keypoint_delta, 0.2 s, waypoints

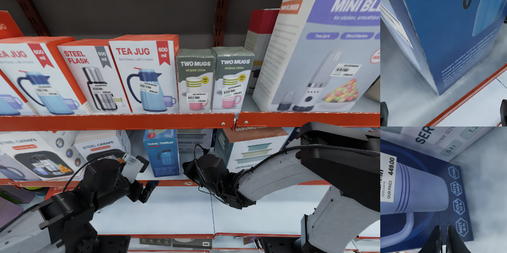R -20 484 332, -59 42 69, 56 83 -3, 7. L -167 475 282, 43 57 70, 83 6 -56, 97. Camera 883, 0 64 77, 100 1 0

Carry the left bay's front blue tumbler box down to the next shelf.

R489492489536458542548494534 L491488496460461560516507476
